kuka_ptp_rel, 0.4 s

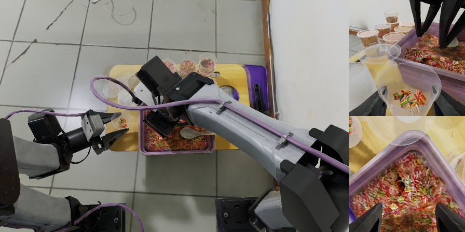R joints 41 98 66 -43 -5 -10, 257 17 95, 13 24 -96, 79 -61 -4, 53. L joints 16 102 14 37 78 50, 250 131 75, 40 -90 -16, -91 -41 0, 44. Camera 60 1 727, 30 -3 -95, -4 -100 2

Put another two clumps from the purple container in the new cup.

R: PTP_REL {A1 -0.12, A2 0.71, A3 0.06, A4 -0.14, A5 0.07, A6 0.01}
R: GRIP(54.6)
L: PTP_REL {A1 0.00, A2 0.00, A3 0.00, A4 0.00, A5 0.11, A6 0.00}
L: GRIP(42.8)
